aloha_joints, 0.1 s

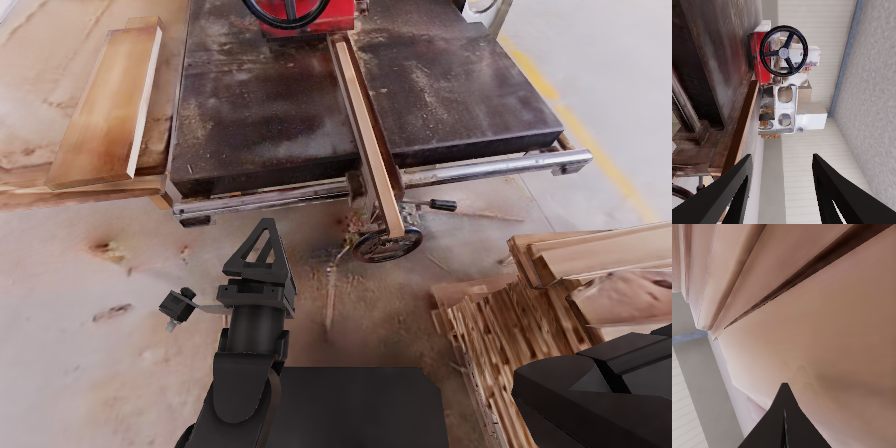R joints -16 9 -69 -91 -112 -41 -56, 278 -655 -7, -27 -72 -64, 24 60 -76, 0. L joints -32 0 -21 130 77 7 14, 390 106 154, 100 -3 5, -5 -1 100, 47. Torso joints 52. Base. Camera 218 25 481, 50 0 -87, 0 -100 0
[-0.562, 0.007, -0.370, 2.274, 1.345, 0.125, 0.245, 0.47, -0.271, 0.151, -1.203, -1.580, -1.955, -0.721, -0.970, 0.00, 0.052, 0.000, 0.000, 0.000]

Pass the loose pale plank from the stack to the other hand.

[-0.562, 0.007, -0.370, 2.274, 1.345, 0.125, 0.245, 0.48, -0.271, 0.146, -1.203, -1.533, -1.946, -0.657, -0.944, 0.00, 0.052, 0.000, 0.000, 0.000]
